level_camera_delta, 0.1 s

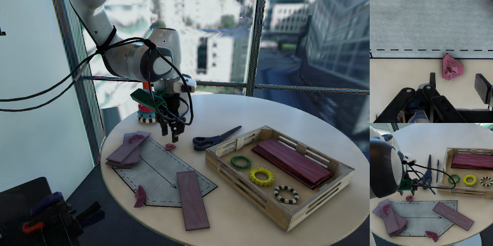R -55 415 673, -1 100 -1, -65 0 76, 54. Camera 463, 0 47 88, 100 1 0

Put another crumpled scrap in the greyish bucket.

R497519498501500498499
